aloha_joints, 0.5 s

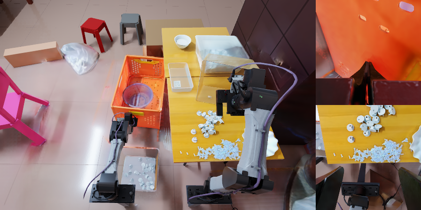R joints -11 85 111 -86 -6 -11, 276 -273 812, 51 0 -86, 2 -100 1, 87. L joints 0 197 127 27 0 -90, 592 193 162, 73 0 -68, 68 0 73, 0. Camera -114 28 1449, 55 -1 -84, 1 -100 2
[-0.003, 3.433, 2.216, 0.470, -0.001, -1.567, 0.00, -0.198, 1.476, 1.933, -1.504, -0.103, -0.189, 1.00]

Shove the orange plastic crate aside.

[-0.003, 3.548, 2.536, 0.394, -0.008, -1.572, 0.00, -0.198, 1.476, 1.933, -1.504, -0.103, -0.189, 1.00]
